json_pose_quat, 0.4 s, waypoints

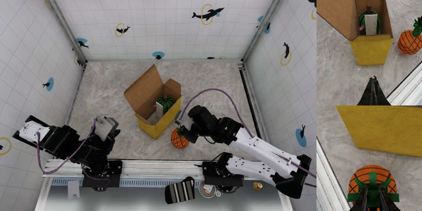R 141 -94 194, 30 53 -79, 87 -50 -1, 13. L 85 174 301, 62 -53 -58, -64 -76 1, 0. Camera -165 -14 946, 50 4 -87, 2 -100 -3
{"right": {"position": [0.141, -0.094, 0.194], "rotation": [0.163, -0.820, -0.473, -0.276], "gripper": 0.013}, "left": {"position": [0.085, 0.174, 0.301], "rotation": [0.160, 0.836, -0.303, 0.429], "gripper": 0.000}}

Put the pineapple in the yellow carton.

{"right": {"position": [0.147, -0.076, 0.347], "rotation": [0.233, -0.738, -0.578, -0.259], "gripper": 0.000}, "left": {"rotation": [0.161, 0.836, -0.303, 0.429]}}
